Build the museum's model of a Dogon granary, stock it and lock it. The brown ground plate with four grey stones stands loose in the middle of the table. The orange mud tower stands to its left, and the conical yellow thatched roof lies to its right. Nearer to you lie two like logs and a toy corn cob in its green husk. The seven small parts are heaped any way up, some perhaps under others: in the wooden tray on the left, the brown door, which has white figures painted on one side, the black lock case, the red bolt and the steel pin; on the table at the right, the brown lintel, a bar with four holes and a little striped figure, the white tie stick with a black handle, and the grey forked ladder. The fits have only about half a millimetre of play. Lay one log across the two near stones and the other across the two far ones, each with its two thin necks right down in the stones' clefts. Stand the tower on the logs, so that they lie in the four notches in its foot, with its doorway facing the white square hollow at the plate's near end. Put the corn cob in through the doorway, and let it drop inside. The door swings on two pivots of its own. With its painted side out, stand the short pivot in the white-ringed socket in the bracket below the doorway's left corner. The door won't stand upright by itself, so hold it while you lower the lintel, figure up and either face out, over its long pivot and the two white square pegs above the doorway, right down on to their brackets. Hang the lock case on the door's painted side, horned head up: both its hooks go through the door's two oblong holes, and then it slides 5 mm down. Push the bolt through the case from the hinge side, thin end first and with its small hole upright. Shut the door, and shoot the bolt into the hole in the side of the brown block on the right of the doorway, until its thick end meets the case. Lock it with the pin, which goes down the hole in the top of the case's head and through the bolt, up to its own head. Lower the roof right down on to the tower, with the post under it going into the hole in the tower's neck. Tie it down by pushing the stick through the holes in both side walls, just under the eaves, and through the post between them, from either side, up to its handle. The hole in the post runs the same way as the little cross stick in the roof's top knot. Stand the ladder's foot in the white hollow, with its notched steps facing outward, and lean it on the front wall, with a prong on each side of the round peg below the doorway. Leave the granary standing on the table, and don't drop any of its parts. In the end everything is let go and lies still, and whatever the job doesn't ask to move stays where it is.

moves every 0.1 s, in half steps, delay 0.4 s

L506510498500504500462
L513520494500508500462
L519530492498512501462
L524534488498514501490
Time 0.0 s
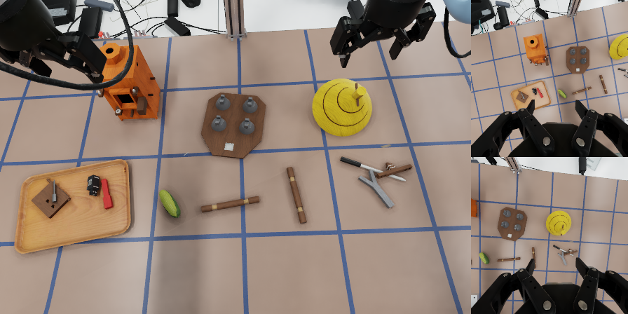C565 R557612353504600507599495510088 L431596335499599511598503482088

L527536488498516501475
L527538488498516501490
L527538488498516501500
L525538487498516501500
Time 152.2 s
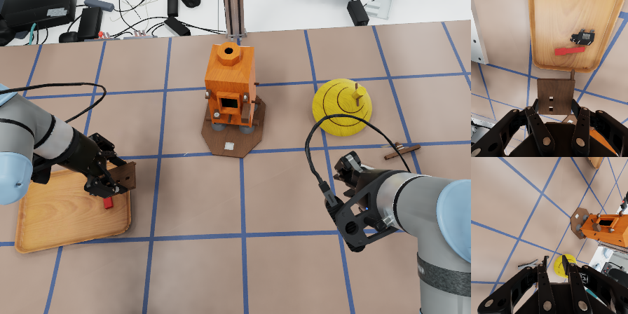C565 R546641304487588545451455575036 L428665319536593493477516596072

R451484497512490505500 L538488502492484496490
R451484497511492507500 L535488502493486498490
R452486499511492507500 L535488502493486498490
R452486501511492507500 L535488502493486498490
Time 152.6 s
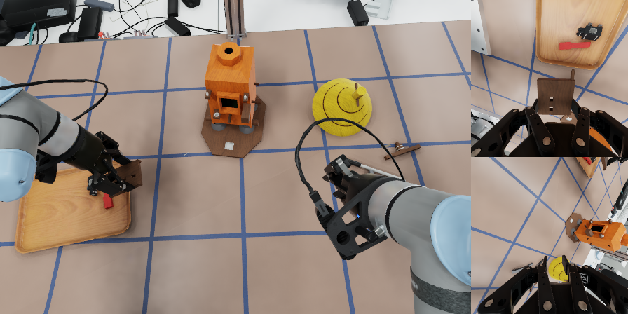C565 R540639303483585549450450570036 L432664319537593493471519594072

R452488501511492507500 L535488502492486496490
R450488503509490508500 L538488502492486496490
R450488503511490509500 L538488502492486496490
R451488504511490509500 L538488502492486496490
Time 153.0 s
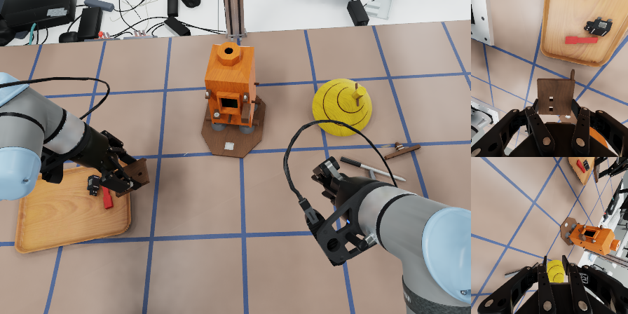C565 R535637303479583553448445566036 L436662319539592492465522591072

R451488504511490509500 L537488503490486498490
R451488504511490507500 L535488502490486498490
R450488505509492508500 L535488502490486498490
R450490505509492508500 L535490502490486498490
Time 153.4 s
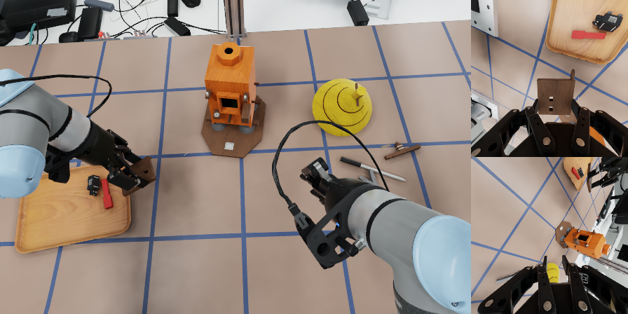C565 R529635303475579555448441561036 L440660319540591492460525588072

R448490507509492508500 L538490502490486498490
R448490507509492508500 L538490502490486498490
R448490507509492508500 L538488502490486498490
R450490508508492506500 L538488502490486498490
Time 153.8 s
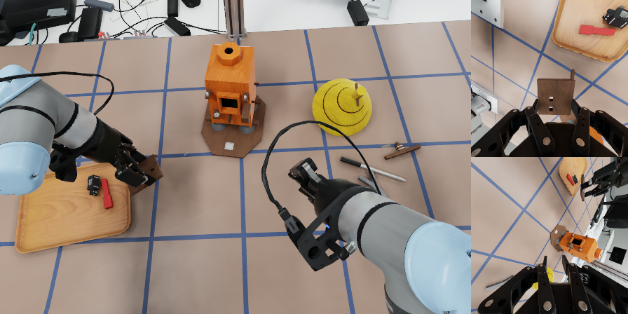C565 R523634304470576557447437557036 L444659320542590491456529585072

R450490508508490506500 L538488502490486498490
R450490508508490506500 L535488502492486496490
R450492508508490506500 L535488502489488496490
R450492508508492509500 L535488502489488496490
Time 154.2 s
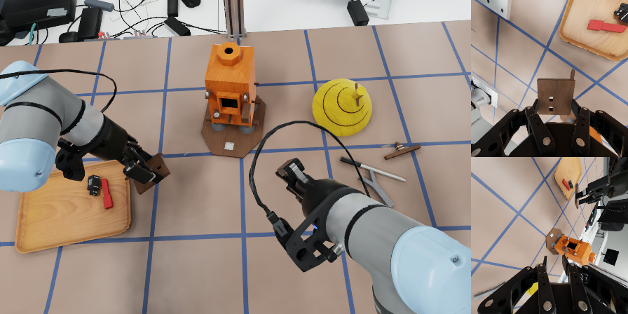C565 R517633304466573559448433553036 L449658320543590490451532581072

R448494507508492509500 L538488502489488496490
R447496508508492509500 L538488502490488498490
R447496508506492508500 L538490502490486498490
R447498508506492508500 L538490502490486498490
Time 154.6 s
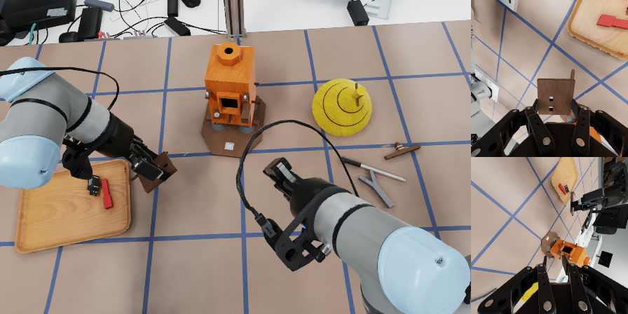C565 R511632305462570560447430548036 L453656320545589490447536577072

R448498507506492508500 L538490502490486498490
R448498507506492508500 L538488502490486498490
R461498506505494506500 L541488502487486497490
R473496505504496505500 L544486502487486497490
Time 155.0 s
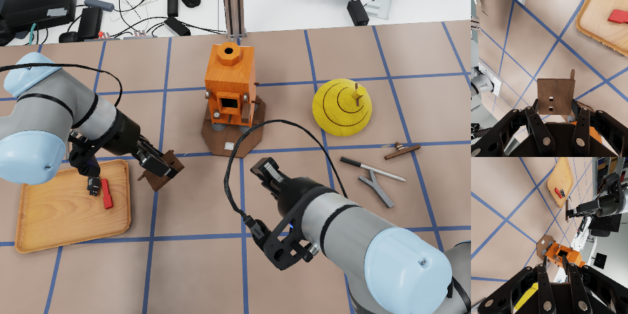C565 R505632306457567561448427545036 L457654321546588488443539573072

R484496503 L545486504486486499490
R491498502 L547486503486484499490
R496498501 L548486501486484499490
L548486501485484497490
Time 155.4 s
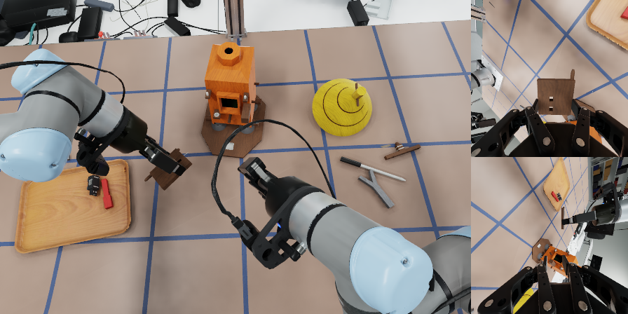C565 R499632307454564561449424541036 L461653321548587488440543567072

L538488502487488497490
L538488502487488497490
L541488502489488499490
L544488502486486499490
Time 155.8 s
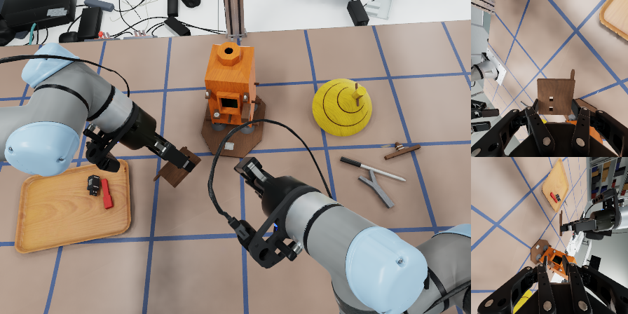C565 R498632307453564561449424540036 L467651321549586486436547561072

L547488503486486499490
L548488501484484500490
L549486503484484500490
L541490502487488500490
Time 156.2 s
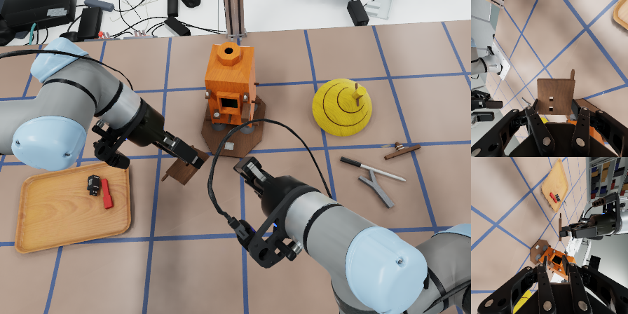C565 R498631307452563561450424540036 L471649322551585484433550555072

L541490502487488500490
L543490501487488500490
L545490501486488499490
L547488500486486499490
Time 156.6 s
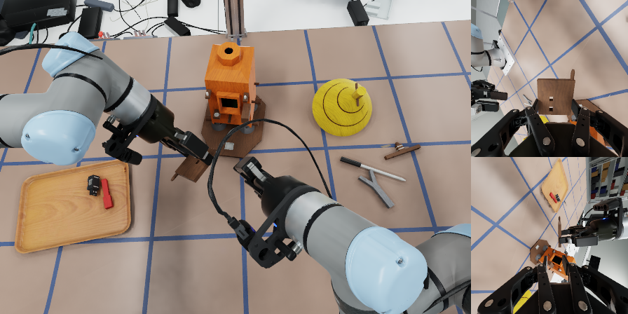C565 R498631307452563561450424540036 L477648322552584483430553548072

L547488500486486499490
L545488501486486499490
L543490501487488500490
L540492501487490500490
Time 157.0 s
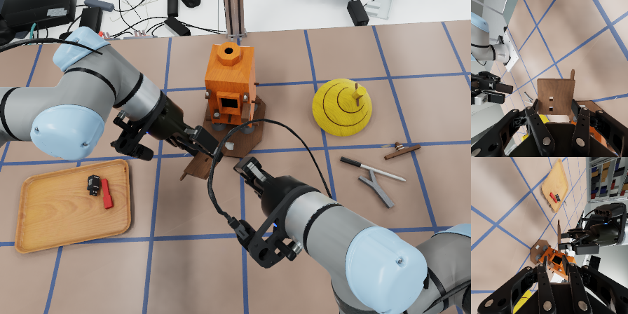C565 R498632307452563561450424540036 L482646322553583481428555541072

L537492500487490500490
L534494500490492501490
L531494500490492501490
L527496501490494501490
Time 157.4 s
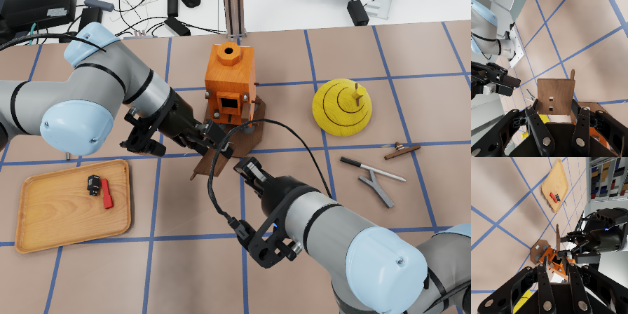C565 R498631307452563561450424540036 L487645323554582480426558534072

L524496501492494499490
L523496499493494501490
L520498499493494501490
L520498499493496501490
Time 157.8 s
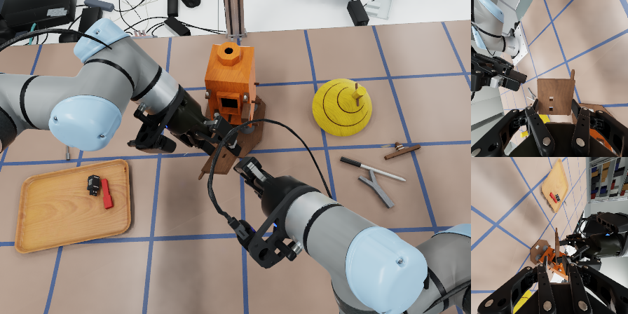C565 R498631307452563561450424540036 L491644323555581478425559529072

L517498499494496499490
L516498500494496499490
L516498500
L513500500
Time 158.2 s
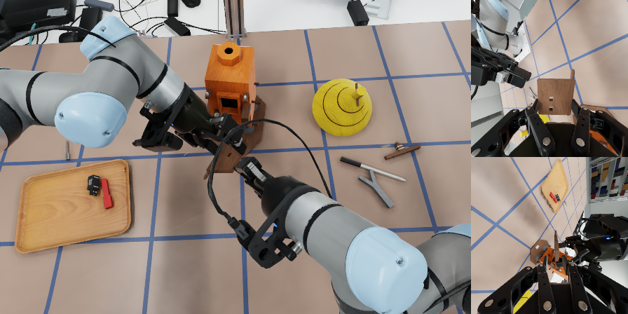C565 R498631307452563561450424540036 L493643323555580477424560525072

L513500500496498501490
L510500499
L510500499
L510500499496498501490
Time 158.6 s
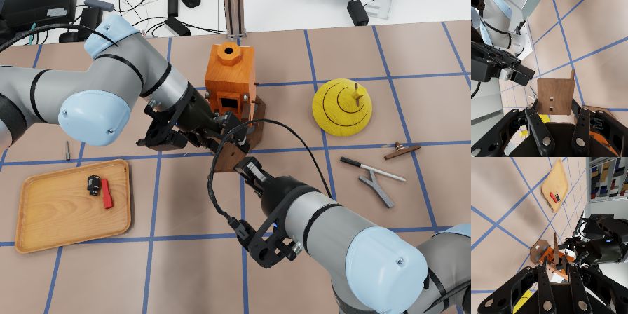C565 R498631307452563561450424540036 L495643323556580477424560523072

L510500499
L510500499
L510500499497496500490
L510500499
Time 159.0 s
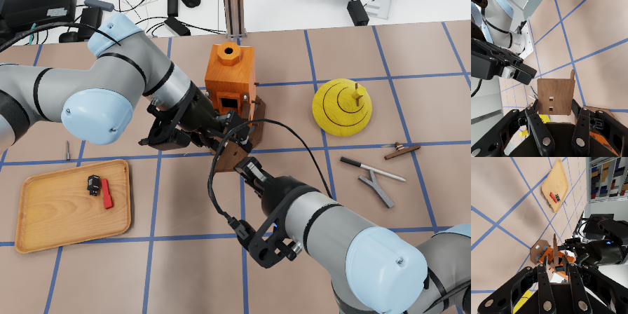C565 R498631307452563561450424540036 L496642323556580476423560522072

L510500499497496500490
L510500499
L509500498
L507502499
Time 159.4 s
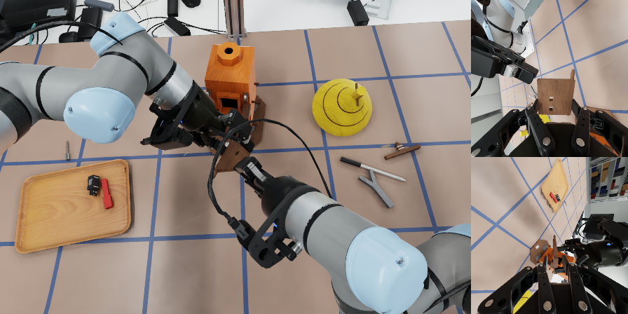C565 R498631307452563561450424540036 L497642323556579476423560520072

L504502499
hold
hold
hold
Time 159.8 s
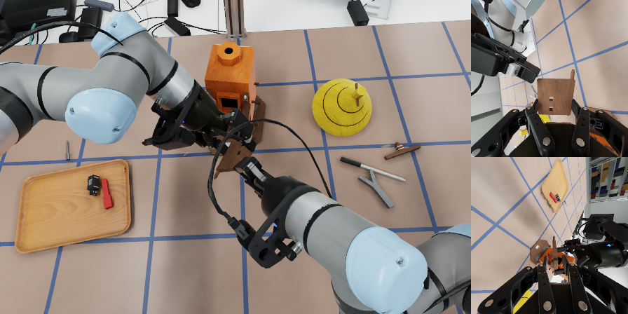C565 R498631307452563561450424540036 L498642323556579476423561519072

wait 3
R494506505500500500490
R491512511500500500490
R486516514500500500490
R483516517
R483516520
R484512516
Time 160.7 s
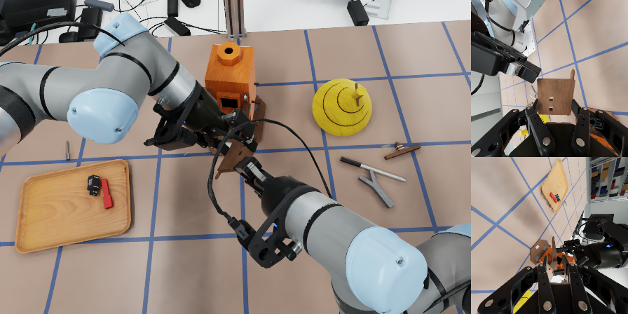C565 R498632308452563561449424540036 L499642323556579476423561518072

R486510514
R487510513
R487510513
R489510512
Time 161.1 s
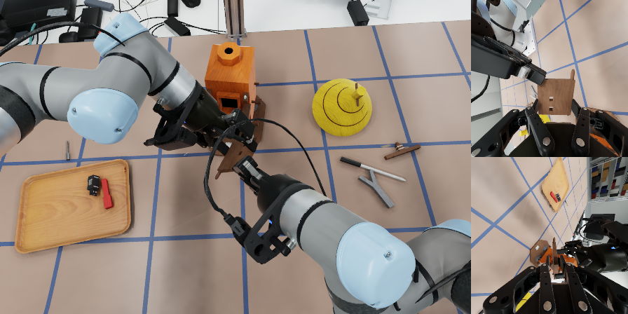C565 R496634309453564561449424540026 L499642323556579476423561518072

R489508512
R489508512
R491506511
R491506511502500499500
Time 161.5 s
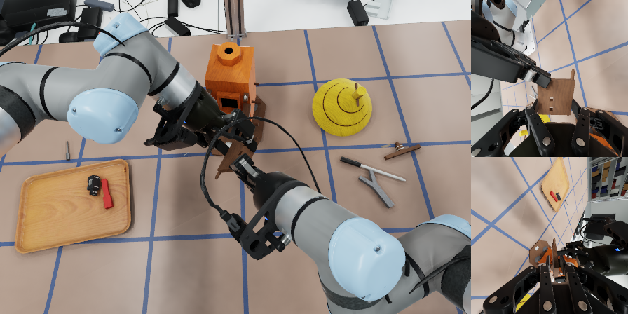C565 R495635311453564561449424540026 L499642323556579476423561518072

R492506509
R494506508
R492504506
R494504505
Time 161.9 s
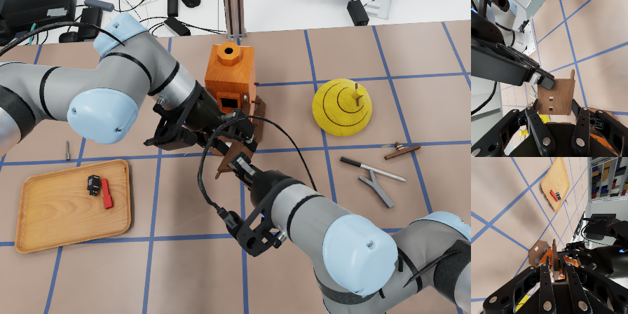C565 R494637312453564561449424540026 L499642323556579476423561518072

R494502505
R494502505
R494502505
R494502505
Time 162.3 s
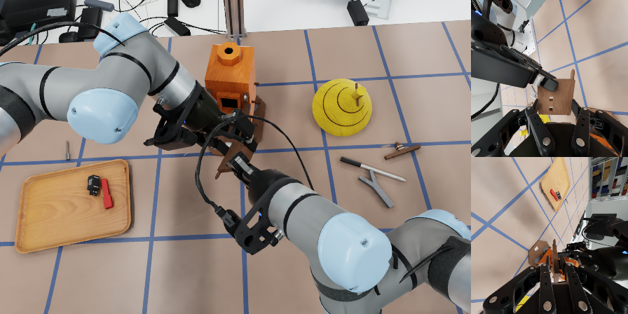C565 R493638313453564561449424540026 L499642323556579476423561518072

R494502505
R495504507
R495504507
R495504507
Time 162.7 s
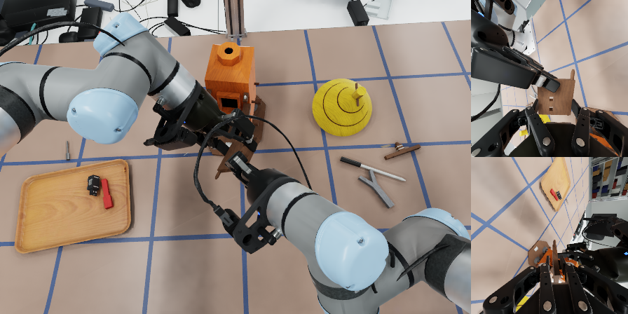C565 R493638314453564561449424540026 L499642323556579476423561518072

R495504507
R495502504
R497500503
hold
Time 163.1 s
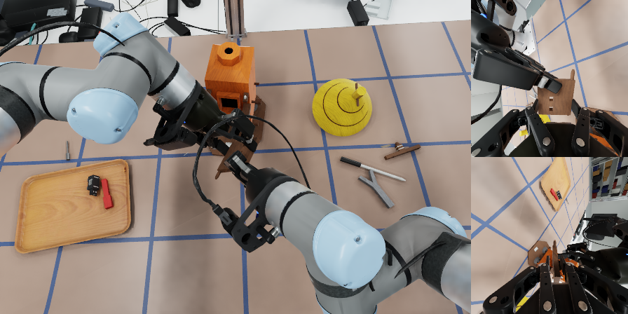C565 R492639314453564561449424540026 L499642323556579476423561518072

hold
R498498501501500502474
R498498501501500502474
R498498501501500502474
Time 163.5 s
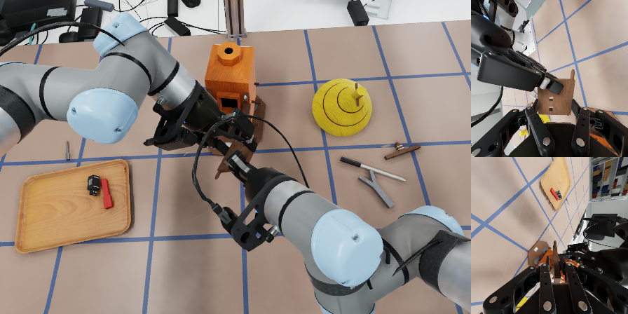C565 R492639315453564561449424540026 L499642323556579476423561518072

hold
R500500500500500500489
R500500500500500500490
R500500500500500500490
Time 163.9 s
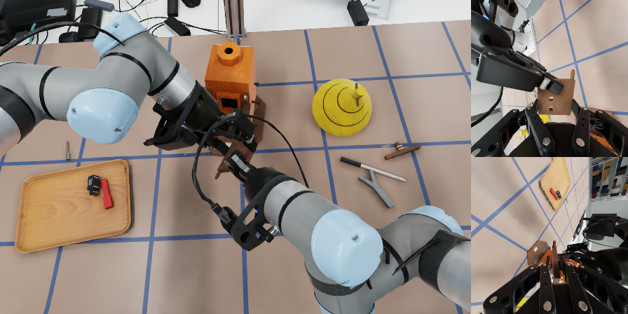C565 R492639315453563562449424539019 L499642323556579476423561518072

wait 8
L502500499497500500514
L502500499497500500512
L502500499497500500512
L503500500499500498512
